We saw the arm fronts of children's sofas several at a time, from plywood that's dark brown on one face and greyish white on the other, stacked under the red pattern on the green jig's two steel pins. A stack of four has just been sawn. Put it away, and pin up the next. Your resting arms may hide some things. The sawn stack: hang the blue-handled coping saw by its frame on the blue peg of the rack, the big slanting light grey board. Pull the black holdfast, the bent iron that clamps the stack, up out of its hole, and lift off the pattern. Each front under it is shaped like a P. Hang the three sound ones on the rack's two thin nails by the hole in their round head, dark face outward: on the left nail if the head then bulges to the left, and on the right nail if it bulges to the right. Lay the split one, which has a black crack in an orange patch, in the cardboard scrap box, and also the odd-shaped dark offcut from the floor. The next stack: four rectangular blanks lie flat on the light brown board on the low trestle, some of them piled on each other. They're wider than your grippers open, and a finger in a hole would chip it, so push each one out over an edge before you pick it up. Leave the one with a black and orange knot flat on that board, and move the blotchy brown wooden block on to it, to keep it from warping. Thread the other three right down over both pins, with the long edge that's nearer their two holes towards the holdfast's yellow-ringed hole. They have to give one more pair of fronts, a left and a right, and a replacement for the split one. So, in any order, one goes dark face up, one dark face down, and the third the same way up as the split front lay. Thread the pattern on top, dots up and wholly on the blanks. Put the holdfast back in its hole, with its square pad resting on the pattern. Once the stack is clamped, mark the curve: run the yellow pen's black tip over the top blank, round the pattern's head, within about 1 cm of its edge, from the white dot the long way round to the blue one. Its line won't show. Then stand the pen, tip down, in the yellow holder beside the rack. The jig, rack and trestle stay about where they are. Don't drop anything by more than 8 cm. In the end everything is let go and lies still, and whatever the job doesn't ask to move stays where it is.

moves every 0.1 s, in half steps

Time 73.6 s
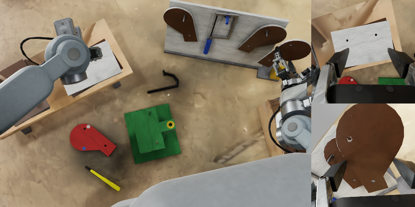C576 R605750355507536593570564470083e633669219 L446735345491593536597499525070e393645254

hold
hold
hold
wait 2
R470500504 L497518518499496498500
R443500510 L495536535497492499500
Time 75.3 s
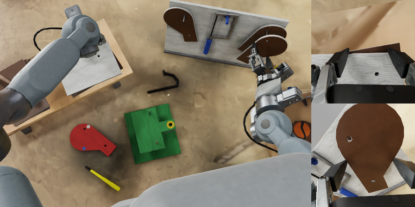C576 R587751359507536593570564470083e619681217 L443766367488595529592500539070e414658272

R500500507 L534502467499538498500
R498500504e486508496 L533502465499538498500
R498498504e484508493 L530502464500536500500
L528502461500536500500e475468496
L527502459500538500500e475460501
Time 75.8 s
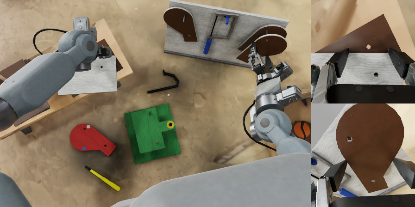C576 R587751360507536593570564470083e618682216 L450766358500595532600499504070e406652268

L521502460498538501500
L519504457498538501500
L516502456500538500500
L512502456498534501500e481458504
L511502459497530499500e487456510
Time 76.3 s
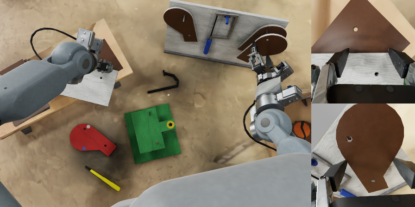C576 R587751360507536593570564470083e617682216 L453766349510595530596499472070e401644267

L508500477500520500500
Re490504494 L501502490
Re491504496 L504502495
L504502495
L504502495
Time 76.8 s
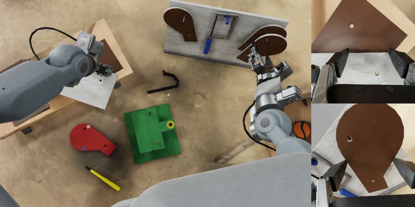C576 R587751360507536593570564470083e617683216 L453766347511595530594500467070e400641268

L504502495
L503502498
hold
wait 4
R499502503 L502478499501496497500
R500502504 L502454499501492495500
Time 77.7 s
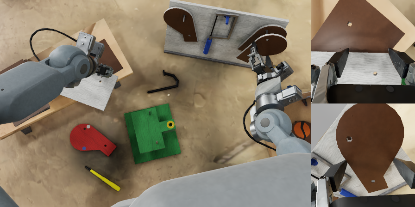C576 R587751360507536593570564470083e617683216 L454766346511595529595499467070e399641267

R502502508 L495444480510474478464
R502502511 L492448461518456462464e434484402
R502502512 L485474433515450457474e437494382
R502502512 L494480434516450456492
R502502512 L493484432517450453500
